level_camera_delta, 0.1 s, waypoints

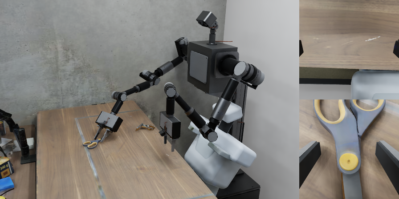R -299 822 1576, -46 70 -55, -77 0 64, 50. L 100 754 1373, -1 100 0, -37 0 93, 82. Camera 840, 0 34 94, 100 0 0

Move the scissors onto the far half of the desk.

R500498501500500500499 L500500500500500500500
